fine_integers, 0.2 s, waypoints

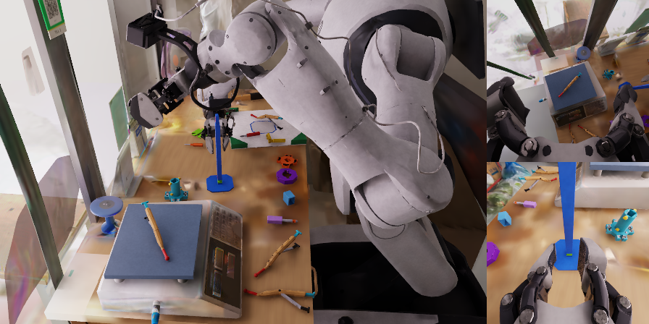R 399 -62 107, -18 94 -28, 98 19 -1, 31. L 455 348 478, 78 -20 -60, -25 -97 0, 120. Camera 245 1013 825, 6 -81 -58, -100 -7 0
39949,-6205,10725,-12545,-15113,-9331,3084,45473,34757,47776,26839,-3438,13510,12020

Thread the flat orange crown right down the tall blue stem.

40086,-6402,10830,-12580,-15130,-9316,3166,45473,34757,47776,26839,-3438,13510,12020
